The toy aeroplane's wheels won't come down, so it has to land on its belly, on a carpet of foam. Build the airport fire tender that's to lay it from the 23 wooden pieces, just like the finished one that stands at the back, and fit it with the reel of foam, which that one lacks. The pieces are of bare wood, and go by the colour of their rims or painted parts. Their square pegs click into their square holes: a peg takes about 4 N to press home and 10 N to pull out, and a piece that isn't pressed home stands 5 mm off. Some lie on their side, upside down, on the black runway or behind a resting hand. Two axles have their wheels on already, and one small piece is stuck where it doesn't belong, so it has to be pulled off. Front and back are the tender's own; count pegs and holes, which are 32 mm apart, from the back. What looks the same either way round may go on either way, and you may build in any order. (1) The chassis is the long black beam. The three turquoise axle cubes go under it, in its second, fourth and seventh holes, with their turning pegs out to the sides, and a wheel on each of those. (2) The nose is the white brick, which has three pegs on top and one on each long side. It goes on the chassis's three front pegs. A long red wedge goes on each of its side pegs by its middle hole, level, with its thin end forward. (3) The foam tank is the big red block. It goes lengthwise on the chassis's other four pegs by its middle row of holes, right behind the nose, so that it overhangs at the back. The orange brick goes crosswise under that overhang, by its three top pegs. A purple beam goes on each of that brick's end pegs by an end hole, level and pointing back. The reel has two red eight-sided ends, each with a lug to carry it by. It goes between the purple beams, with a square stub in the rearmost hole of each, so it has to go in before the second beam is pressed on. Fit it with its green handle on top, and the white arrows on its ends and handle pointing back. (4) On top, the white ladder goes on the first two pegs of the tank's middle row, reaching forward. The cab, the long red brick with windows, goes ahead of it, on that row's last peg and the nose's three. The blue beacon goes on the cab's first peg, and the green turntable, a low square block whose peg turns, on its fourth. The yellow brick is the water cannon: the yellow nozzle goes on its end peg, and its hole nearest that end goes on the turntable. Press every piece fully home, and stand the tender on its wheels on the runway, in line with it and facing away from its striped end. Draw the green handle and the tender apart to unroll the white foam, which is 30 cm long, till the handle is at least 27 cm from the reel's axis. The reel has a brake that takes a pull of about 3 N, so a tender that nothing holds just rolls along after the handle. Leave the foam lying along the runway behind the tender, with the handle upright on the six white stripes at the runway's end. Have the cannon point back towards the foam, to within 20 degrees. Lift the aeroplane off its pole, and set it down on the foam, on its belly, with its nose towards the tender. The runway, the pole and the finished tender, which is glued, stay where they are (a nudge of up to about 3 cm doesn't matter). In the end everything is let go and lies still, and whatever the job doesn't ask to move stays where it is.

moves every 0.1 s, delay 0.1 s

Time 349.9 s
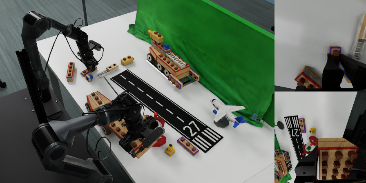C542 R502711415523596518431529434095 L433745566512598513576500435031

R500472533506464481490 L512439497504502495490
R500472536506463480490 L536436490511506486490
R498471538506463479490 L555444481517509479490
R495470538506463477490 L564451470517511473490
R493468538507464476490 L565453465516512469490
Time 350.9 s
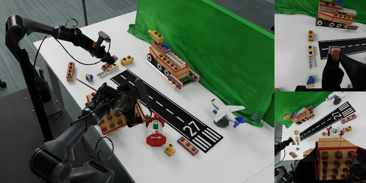C542 R494690440530575559542545421095 L466714543564573525551484416031

R479457531511469472490 L525443434496515467490
R478461535513470472490 L516447441496514471490
R479465539514471472490 L510452448494512475490
R487481545513478478490 L503450446492514475490
R495498550510484484490 L497446439490516474490
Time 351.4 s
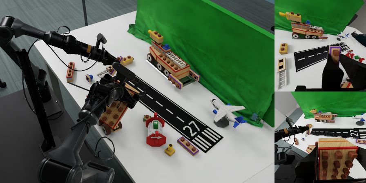C542 R483676453521555581587527459095 L475698516590543505521466408031

R504516548507492491490 L489443434487519473490
R509529545504497496490 L483441433486521472490
R510529537504500498490 L489452445488517478490
R510526531504501498490 L497463457491512483490
R507513520505501498490 L503474475494506489490
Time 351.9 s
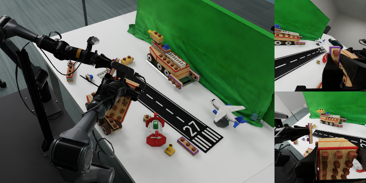C542 R485688468518554583591522466095 L472683493596516479489452413031

R505502513505501499490 L506484486497503493490
R503495508505501499490 L505487494498501496490
R503494506504501499490 L502486496499501496490
R503495506504501499490 L501484498498500496490
R503495506504501499490 L501483498498500496490
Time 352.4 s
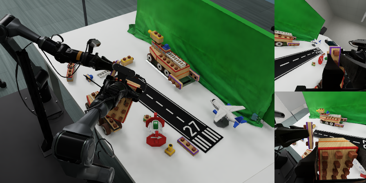C542 R486691471518552583591522466095 L474683489596512475484450415031

R502496504503501499490 L501483498498500496490
R501498502 L500483498498500495490
L500486499499500496490
L499490500
L499493500
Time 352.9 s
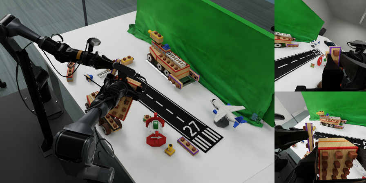C542 R486690472519550585591523466095 L474680488596510474483450415031

L499495500
L499497500
L499498500
hold
hold
